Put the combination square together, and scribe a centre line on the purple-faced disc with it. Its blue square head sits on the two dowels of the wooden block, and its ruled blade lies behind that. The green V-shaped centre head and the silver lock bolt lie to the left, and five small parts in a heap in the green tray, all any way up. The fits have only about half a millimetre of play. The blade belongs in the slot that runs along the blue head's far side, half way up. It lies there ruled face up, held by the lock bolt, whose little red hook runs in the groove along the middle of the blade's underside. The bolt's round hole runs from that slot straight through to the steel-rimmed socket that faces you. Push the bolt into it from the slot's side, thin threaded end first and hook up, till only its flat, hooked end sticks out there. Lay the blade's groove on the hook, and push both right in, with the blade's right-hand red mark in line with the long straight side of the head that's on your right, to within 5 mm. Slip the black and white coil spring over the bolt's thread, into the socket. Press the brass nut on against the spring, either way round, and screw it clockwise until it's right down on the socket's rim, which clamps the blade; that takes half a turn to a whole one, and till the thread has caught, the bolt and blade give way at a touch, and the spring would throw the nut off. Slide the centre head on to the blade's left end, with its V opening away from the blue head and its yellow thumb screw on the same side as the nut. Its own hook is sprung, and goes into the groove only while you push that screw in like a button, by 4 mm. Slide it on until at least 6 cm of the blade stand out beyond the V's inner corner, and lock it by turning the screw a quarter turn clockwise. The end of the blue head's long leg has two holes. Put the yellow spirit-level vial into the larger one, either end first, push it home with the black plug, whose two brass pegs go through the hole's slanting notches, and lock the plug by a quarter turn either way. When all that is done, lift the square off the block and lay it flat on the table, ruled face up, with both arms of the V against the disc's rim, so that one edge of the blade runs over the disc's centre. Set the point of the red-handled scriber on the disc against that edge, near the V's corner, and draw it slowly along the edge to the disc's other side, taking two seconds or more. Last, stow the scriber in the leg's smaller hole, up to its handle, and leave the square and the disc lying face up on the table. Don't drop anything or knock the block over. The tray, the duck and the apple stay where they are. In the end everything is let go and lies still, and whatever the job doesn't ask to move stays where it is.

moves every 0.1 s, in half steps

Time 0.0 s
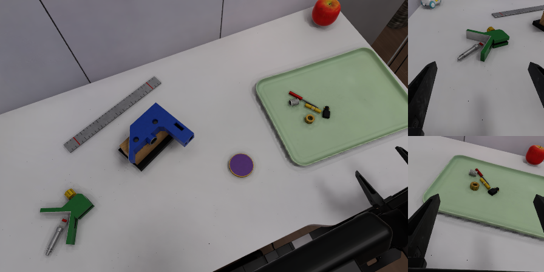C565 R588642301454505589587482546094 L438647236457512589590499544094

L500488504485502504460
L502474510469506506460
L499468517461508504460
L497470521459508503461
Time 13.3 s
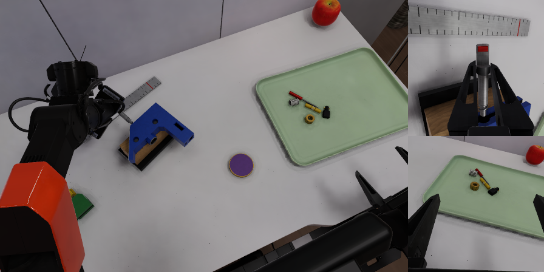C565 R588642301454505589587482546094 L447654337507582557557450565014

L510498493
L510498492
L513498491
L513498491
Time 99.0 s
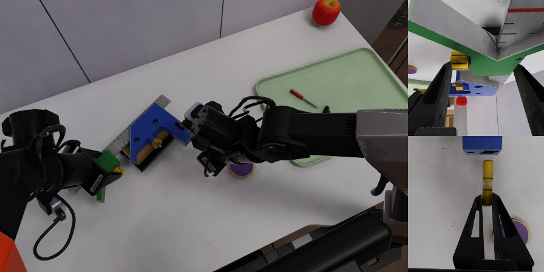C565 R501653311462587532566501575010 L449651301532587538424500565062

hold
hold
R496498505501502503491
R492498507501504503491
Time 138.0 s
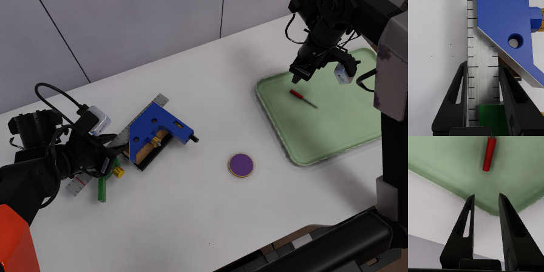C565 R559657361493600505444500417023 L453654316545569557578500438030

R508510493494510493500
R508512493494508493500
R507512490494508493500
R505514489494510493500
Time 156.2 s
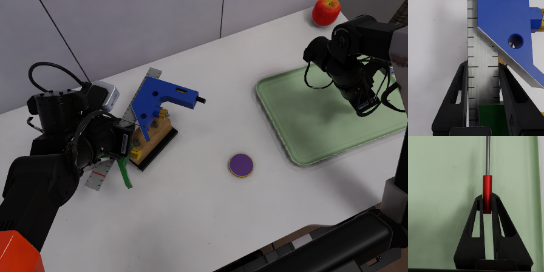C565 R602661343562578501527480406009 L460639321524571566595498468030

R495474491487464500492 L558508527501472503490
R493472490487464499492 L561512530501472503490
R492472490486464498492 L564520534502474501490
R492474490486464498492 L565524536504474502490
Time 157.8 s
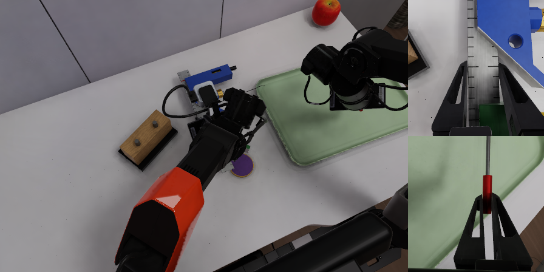C565 R594652338555580523583449479009 L500662336474571565592499538030

R494484489495478496492 L518528499502486505490
R496486489495480496492 L508526497502484505490
R495486491495484496492 L502518496502486505490
R497486492497486497492 L503512497504488506490
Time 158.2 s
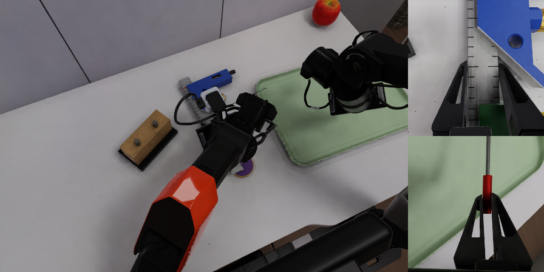C565 R592651337554580527584446491009 L502667335468572562589499546030

R497488492497488497492 L503510497504488506490
R499488493499492497492 L501506498502492505490
R497488492496484494492 L498502499502496505490
R494486489493476492492 L496496500502498505490
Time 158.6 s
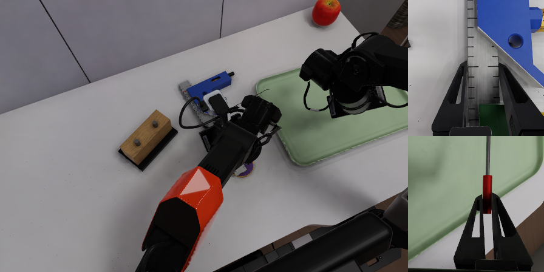C565 R591651336553580528583444501009 L503668334466572561587500549030

R492486488492476494492 L496492500504498506490
R497488492497486497492 L496494500504498506490
R501490494 L496494500504498506490
R501490494 L498496499
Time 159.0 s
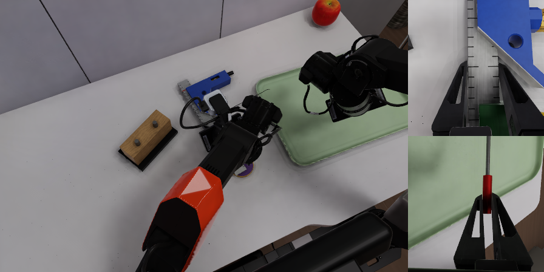C565 R590650336552580530582443509009 L503668334465570562587500549030

R502490496
R502490496
R502490495
R502492496
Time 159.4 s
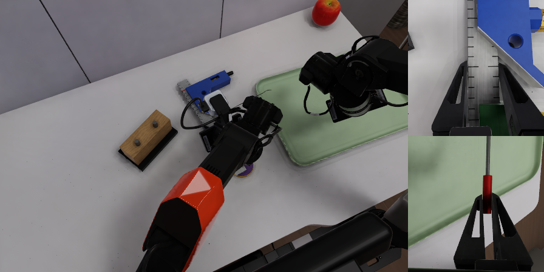C565 R590649335552580531582443510009 L503668334464570562587501550030

R501496498
hold
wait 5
L501504498501500498490
L504510495
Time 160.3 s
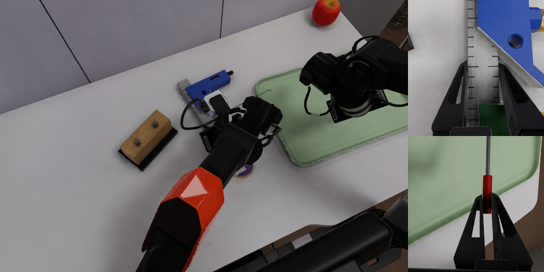C565 R591649335552579531581443510009 L503668334464570562587501550030

L506510492502500496490
L506510492
L503508488500498500490
L504506486
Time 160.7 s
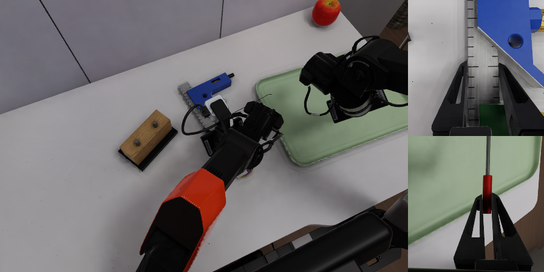C565 R591649335552579531581443510009 L504669333464569563586499550030

L507508485
L505508489
L507508490
L508508486
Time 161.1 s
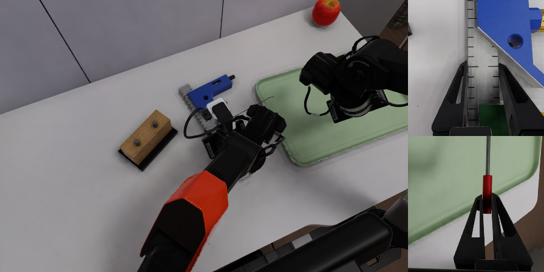C565 R591649335552579531581443510009 L505670331464569563586499551030

L508508488
L504508491
L500508496
L500508496
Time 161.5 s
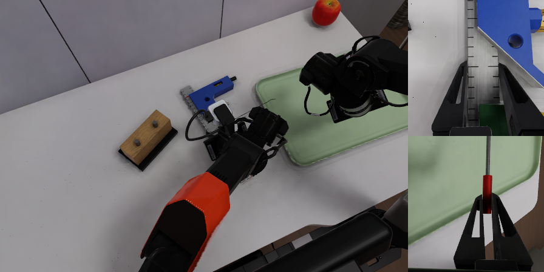C565 R591649335552579531581443510009 L505670330464569563586499550030

L502508496
L502508496
L500508496
L501506498
L501506498
L501506498
L501506498
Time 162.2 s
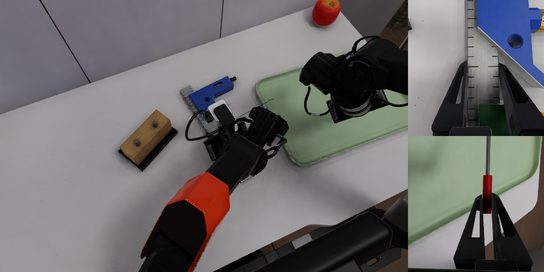C565 R591649335552579531581443510009 L505669330464569563586499551030

L501506498
L501506498
L501506498
L501506498
L501504498
L501504498
hold
L500500500500502500514
L500496500501500498507
L506468492501502498505
L507440484498502499500
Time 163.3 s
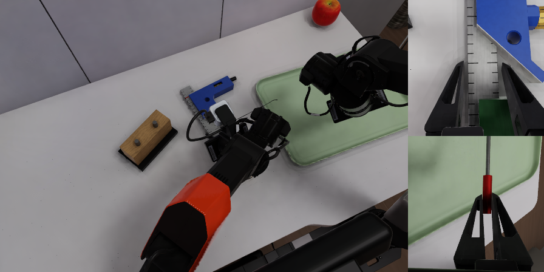C565 R591649335552579531581443510009 L506667329464569563587500550037

L508434486499502497500
L505460498493514490500
L499492506485526484500
R499500506495486496492 L494500504485528484500
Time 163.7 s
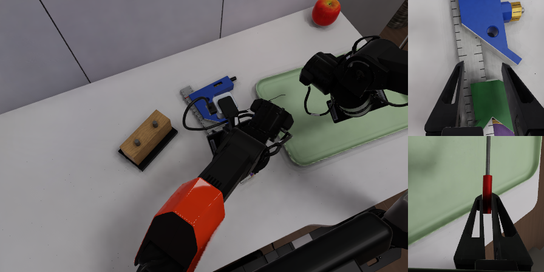C565 R591649335552579531581442512009 L510662328479576561593496537037

R497500512493472492492 L495496502488528483500
R490498513493466492492 L503494497490532484500
R485496509493466492492 L502492495491532485500
R477494507493466492492 L502494492494532484500
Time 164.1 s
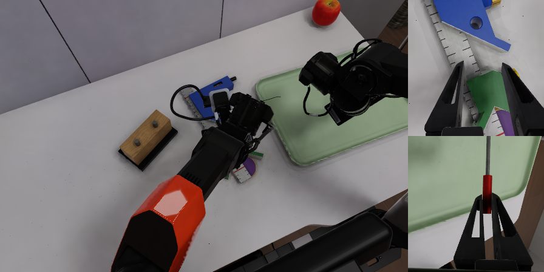C565 R588648337549578538571439535009 L513662327503582557598487514037

R475494506493466492492 L502494492496532485500
R470492504493466490492 L501494487498534486500
R466488502495466491492 L501492487498534486500
R461490500493464490492 L500492485500532487462
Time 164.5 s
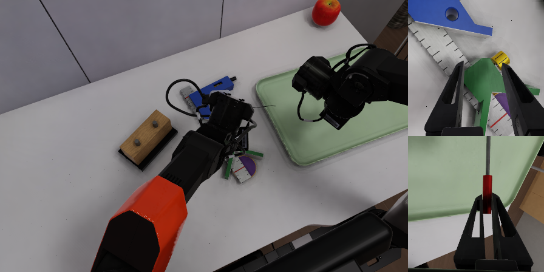C565 R583647338545577545554437555009 L515661324526582551596476488030

R460490497493466490492 L500492485502534486462
R456488495494466489492 L499494482502534486477
R454488494492466488492 L497494483504532486500
R450490490492466488492 L497494483507532485500
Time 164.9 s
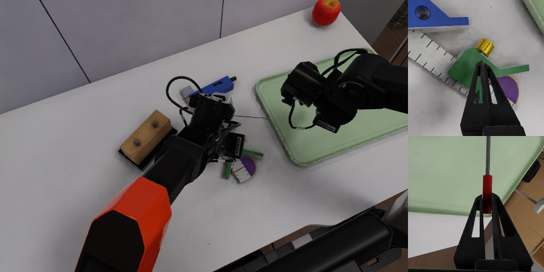C565 R574645336539576552533436569009 L518660320547577543587467463000

R448490489495466487492 L496496480507534485500
R447490487495464487492 L493496481507532485500
R448490485493464486492 L493496481507532484500
R446490484494466484492 L491498481510532483500
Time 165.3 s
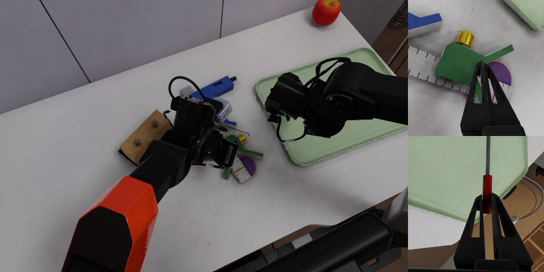C565 R564642334532575558508437577009 L519659316566568532570460440000

R444492483496466485492 L487500481510530483500
R442494482496466485492 L485504480510528483500
R445492481496466485492 L482506481510528483500
R446494479496466485492 L482520483508524482500
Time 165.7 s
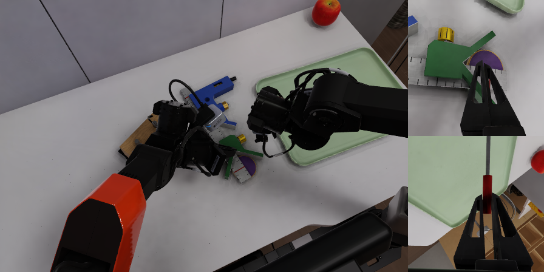C565 R553640330526573563482440578009 L518658311581555521548459423000

R446494478496466485492 L480532486507520484500
R447496476499466484492 L484532491502510492500
R447498476499466484492 L490520498
R449500477499466484492 L495506502
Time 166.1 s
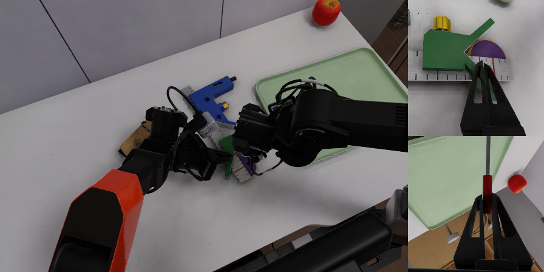C565 R543639325518572567456445571009 L516663310585550516540458419000

R451502478499466484492 L495502502
R454504477501466483492 L496502500
R458504476501466483492 L495500502
R463508474501466483492 L496502500
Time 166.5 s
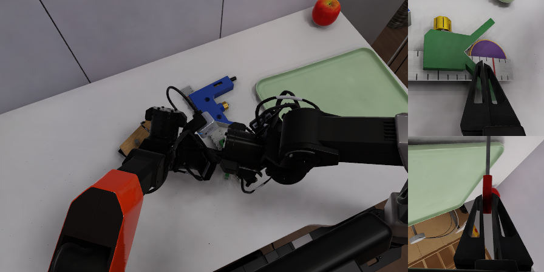C565 R535639320510570571433452557009 L516663310585550516540458419000

R467512476501468483492
R473514477501468483492
R478514477501468483492
R484516477503468484492
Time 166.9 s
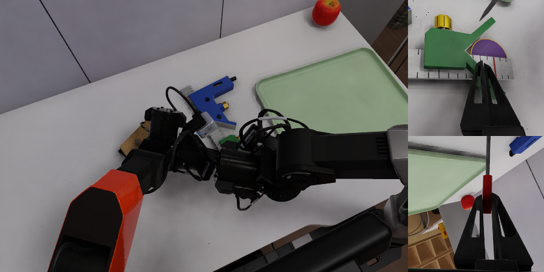C565 R529642316502568573416462538009 L516663310585550516541457419000

R488518477504468486492
R497510488502482492492
R501510494502492496492
R499514497501494498492
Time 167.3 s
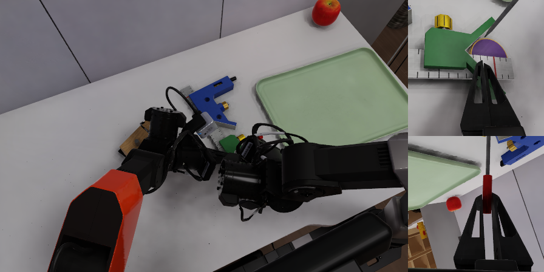C565 R528645313497567574409467526009 L516663310585550516541457419000

R500518496501492498492
R500516496501494498492
R502514495501494498492
R500514496502494496492
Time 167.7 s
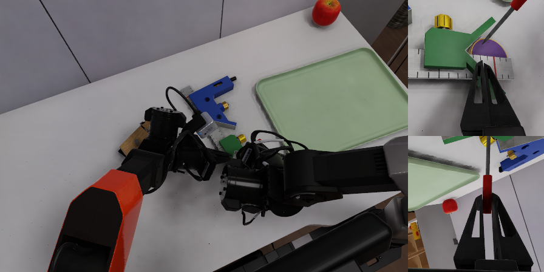C565 R528648312495567574408469522009 L516663310585550516541457419000

R500512496501494498492
R499508497
hold
hold
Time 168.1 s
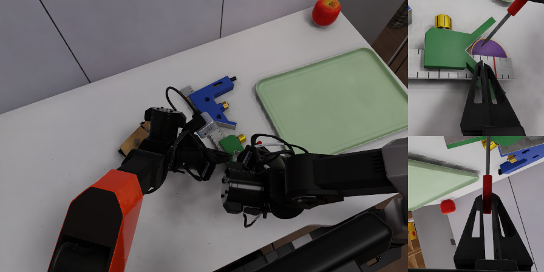C565 R528649312494566574407470520009 L516663310585550516541457419000

hold
hold
R497504501 L501504498
R495510502498500499492 L503510497501500503500
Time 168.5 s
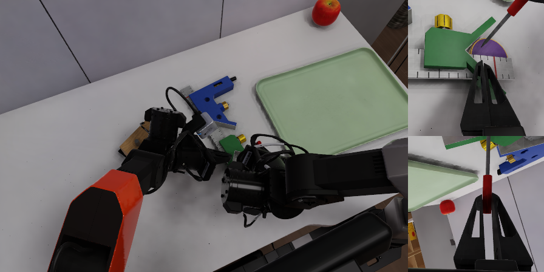C565 R528649312493566575407469520009 L516663310585550516541458419000

R497510503 L503510497
R497510503 L503510497
R494512504499498497492 L503514497
R495510502 L503512499
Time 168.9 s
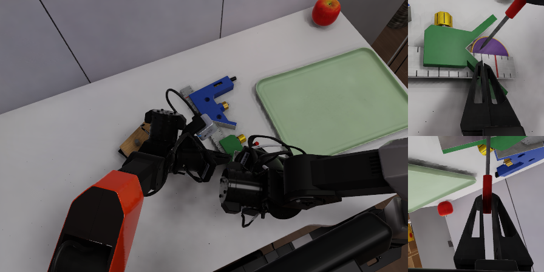C565 R527650312493567574407469518009 L516664309585550517541458419000

R497510501 L500514500
R498512499 L499516502
R498510499 L497516501
R498510499 L498514499
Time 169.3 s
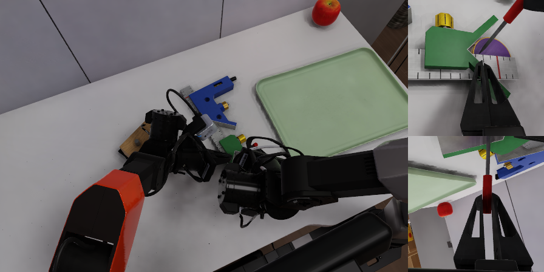C565 R527652312493567574406470518009 L516665310585549517540459418000

R497508501 L499514497
R496506500 L499514497
R494506499499502502492 L499514497
R496504500 L499514497
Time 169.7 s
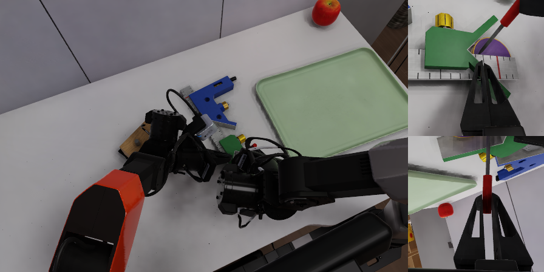C565 R526653312493567574406470519009 L516665310586549517540459418000

R498504499 L499514497
L498512499
L499512497
L499512497
L498512499
L498512499
L499512497
R502502496 L499512497
R505502494 L498512499
R506502492 L499512497
